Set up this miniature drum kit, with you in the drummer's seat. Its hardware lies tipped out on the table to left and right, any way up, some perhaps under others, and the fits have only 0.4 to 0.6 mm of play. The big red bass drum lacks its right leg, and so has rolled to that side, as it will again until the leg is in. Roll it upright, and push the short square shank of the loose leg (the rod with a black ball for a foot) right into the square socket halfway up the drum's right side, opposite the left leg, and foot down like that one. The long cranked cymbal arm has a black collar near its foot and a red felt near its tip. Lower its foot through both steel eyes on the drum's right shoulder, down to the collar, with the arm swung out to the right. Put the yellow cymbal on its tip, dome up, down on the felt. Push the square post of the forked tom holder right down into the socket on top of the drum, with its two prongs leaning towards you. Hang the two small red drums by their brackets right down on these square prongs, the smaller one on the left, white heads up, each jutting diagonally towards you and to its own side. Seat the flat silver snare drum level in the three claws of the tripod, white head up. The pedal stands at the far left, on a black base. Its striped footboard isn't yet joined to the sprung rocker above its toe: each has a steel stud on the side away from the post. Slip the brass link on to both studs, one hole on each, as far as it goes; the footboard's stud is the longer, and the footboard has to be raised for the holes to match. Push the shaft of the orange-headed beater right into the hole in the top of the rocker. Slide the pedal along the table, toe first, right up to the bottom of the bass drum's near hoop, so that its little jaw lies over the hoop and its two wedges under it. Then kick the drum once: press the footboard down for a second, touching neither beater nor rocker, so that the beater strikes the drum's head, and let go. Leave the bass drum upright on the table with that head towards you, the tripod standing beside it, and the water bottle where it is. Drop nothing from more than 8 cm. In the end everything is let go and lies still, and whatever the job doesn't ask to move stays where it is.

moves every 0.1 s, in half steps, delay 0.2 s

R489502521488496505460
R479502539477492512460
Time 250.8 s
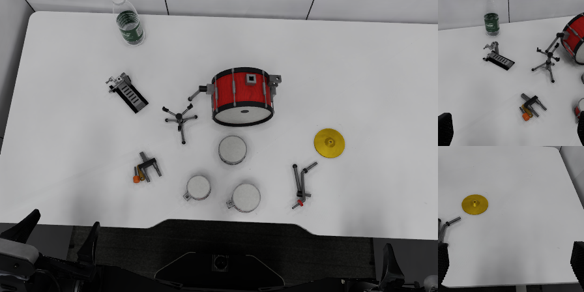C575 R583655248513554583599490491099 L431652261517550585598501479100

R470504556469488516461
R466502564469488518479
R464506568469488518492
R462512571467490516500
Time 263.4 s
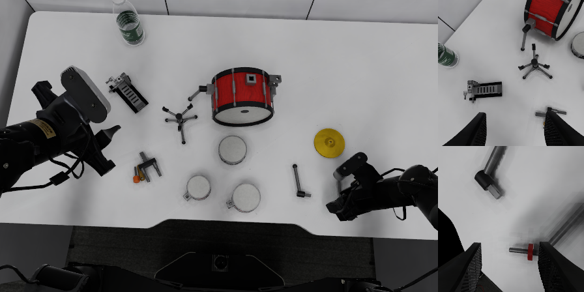C575 R564703274464593499575530559045 L449640304529581550560525424045

R494490496507464492500 L554530565495526508500
R496490498507464492500 L554532565494526506500
R496492500507464492500 L554538561494526506500
R496494502507466492500 L556542557494526506500
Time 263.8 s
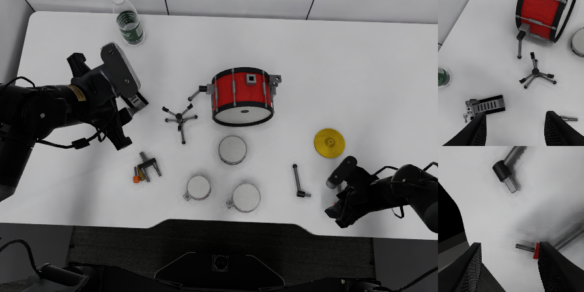C575 R563703272468595494564526572045 L457646315530585542547525415045

R496496502507466492500 L557544552494526506500
R498496502505466492500 L557548548496524506500
R498498502505466492500 L555552545494524506500
R498500502505466492500 L555554543494524504500
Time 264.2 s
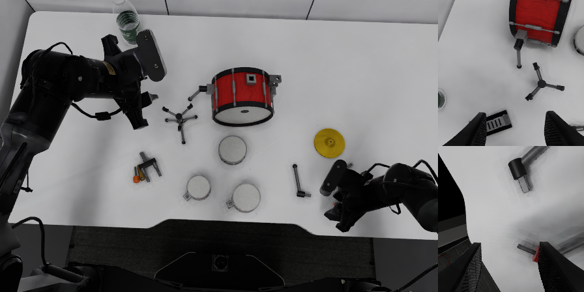C575 R562703271473596491551522583045 L464654325531589534533524409045

R498500502503464490500 L555556541496524504500
R498500504503464490500 L554560537496524504500
R498500504503466492500 L554560535496524504500
R498502502503466492500 L554560533496522502500
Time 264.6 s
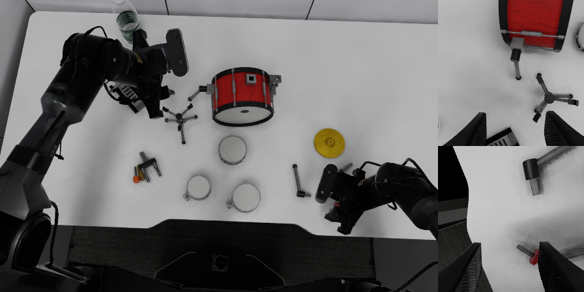C575 R561703270479597489536519591045 L471665332530592527519522404045

R496502502503466492500 L554562531496522502500
R496500504503466492500 L554564527496522502500
R496500506503460490500 L541540517498516500500
R497500508503454488500 L527516508498508498500
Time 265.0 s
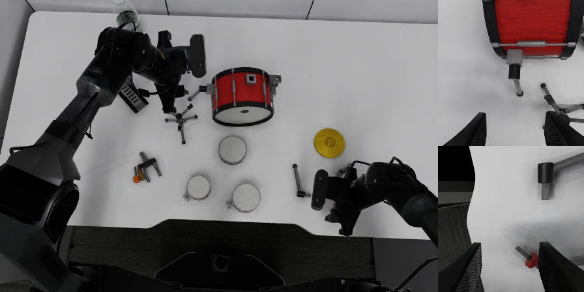C575 R561704270484598486520517597045 L478676337529594520506519402045

R497500508503450488500 L516496503
R497500508505450488500 L512490501
R497500508505450488500 L512494497
R495500510505450488500 L510496495
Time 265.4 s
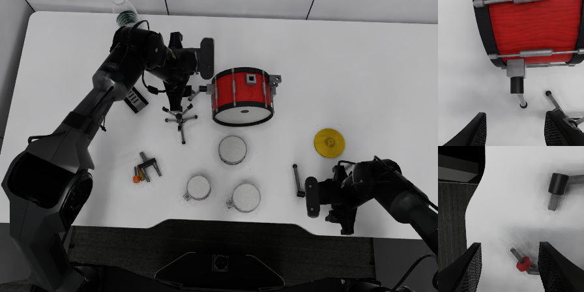C575 R560704270493599485497515599045 L481681339529594518501518402045

R493498514505450488500 L510498495
R493498514505450488500 L506500496
R493498514503450488500 L504500496
R493498514503450488500
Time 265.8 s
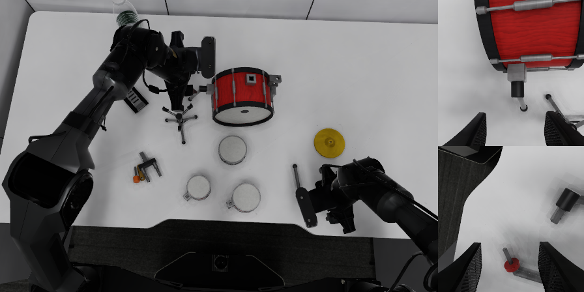C575 R559705271503599486471514595045 L482680339530594518501518402045

R491496517505450488500
R489496519505450488500
R487496519505450488500
R485494519505450488500
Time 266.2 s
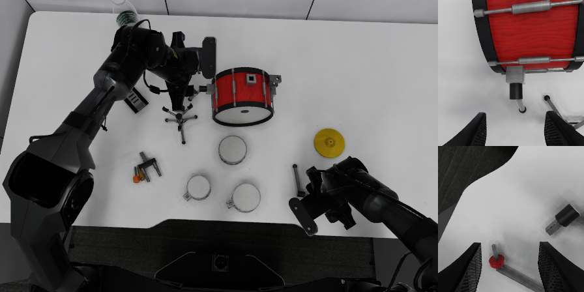C575 R557705272512599490447515584045 L482680339530594517501518402045

R485494519505450488500
R483494521505450488500
R481492521505452488500
R479492521505452486500
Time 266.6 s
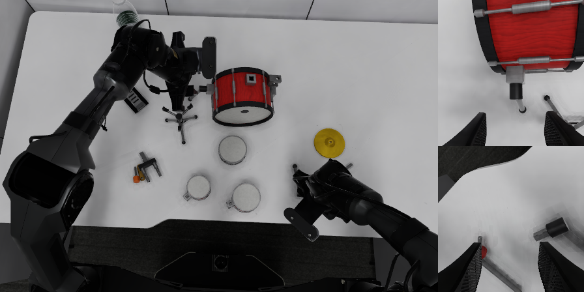C575 R555705274520598496428517567045 L482680339530594517501518402045

R477492522505450486500
R477490522505450486500
R475490522505450486500
R473490522507450486500
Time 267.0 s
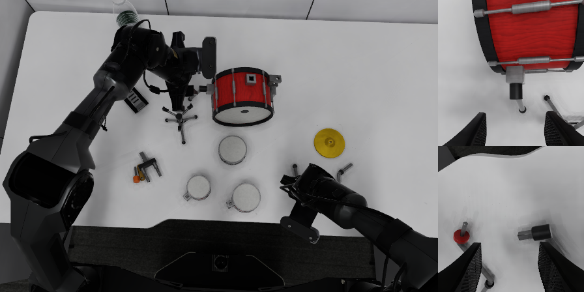C575 R552705277526596504414522546045 L482680339530594517501518402045

R471490520507454488500
R473490520505460488500
R475490518505466490500
R479490515505470492500
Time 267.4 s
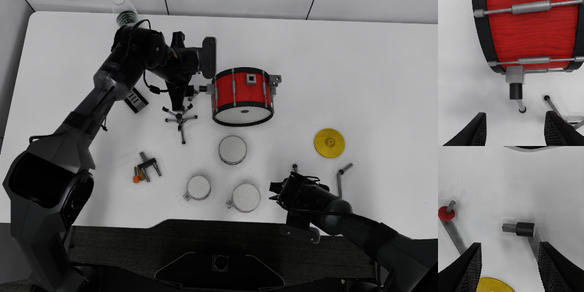C575 R548704279530594513406527523045 L482680339530594517501518402045

R481490513505472492500
R481490513505474492500
R479490513506474494500
R485492513504482494500
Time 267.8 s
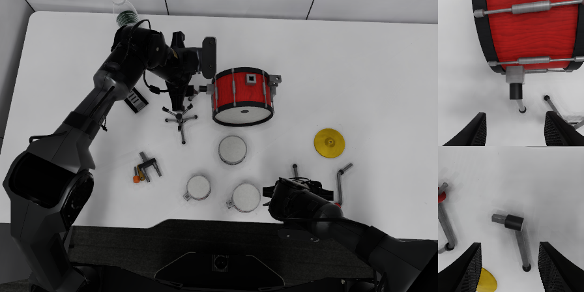C575 R545703280532593519405531508045 L482680339530594517501518402045

R489492511504488496500
R493494508504494498500
R495494508
R497494508
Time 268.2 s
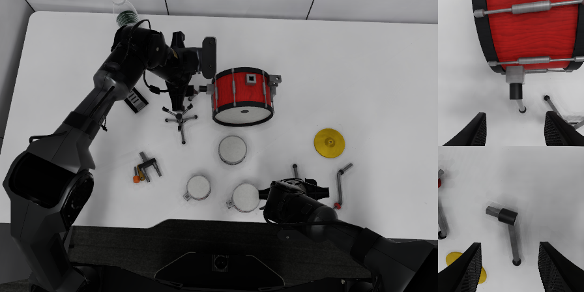C575 R543703281532592523406533501045 L482680339530594517501518402045

R496494506
R496494504
R498496504
hold
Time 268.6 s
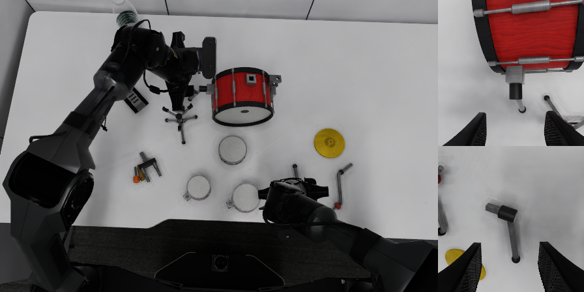C575 R542703281532592524406533499045 L482680339530594517501518402045

hold
hold
hold
R508520507500500500478 L504516504500500500485
R515538515500502500478 L510528505500500500485
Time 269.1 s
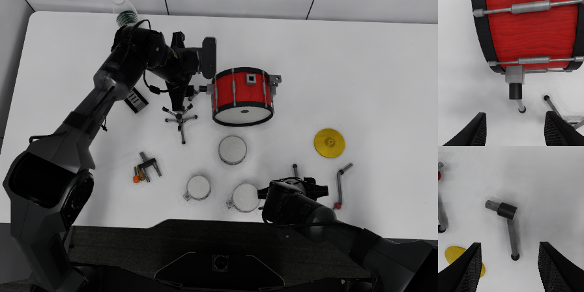C575 R542702282532591524406534499045 L482680339530594517501518402045

R511536513500500502489 L510526505500500500493
R513540511 L513534509
R511540509 L513536509
R510536507 L511532511
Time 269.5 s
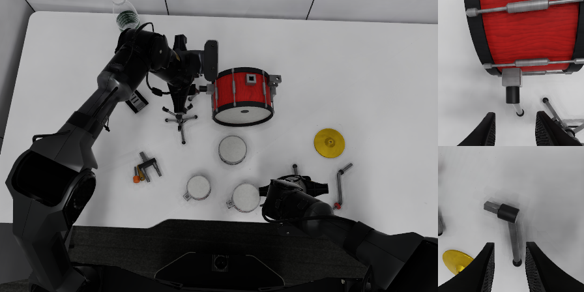C575 R544706284533591525406534500023 L483683339530594516500517401031

R508532505500500502489 L513530509
R508528503500500502489 L511528509
R506524504498500502494 L511526509
R506522502 L509524509
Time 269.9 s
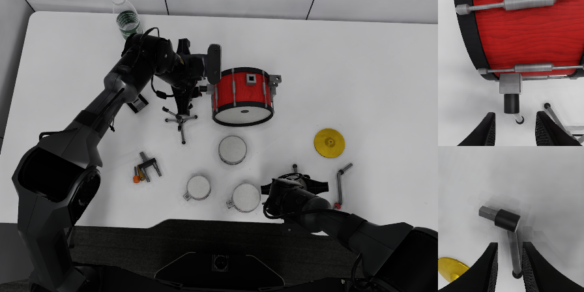C575 R545711285533591525406534500016 L485687339530594516500517401031

R504516500 L509522509
R502510498 L509522509
R502508496 L509524509
R502508496 L508518507
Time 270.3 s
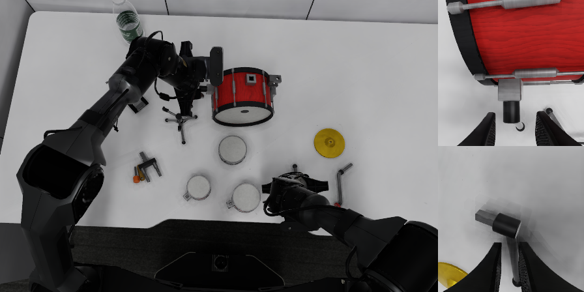C575 R546713286533591525406534500012 L486690340530594516501517401031

R502508496 L506512506
R502508496 L504508506
R502506496 L502508506
R502504498 L502506506
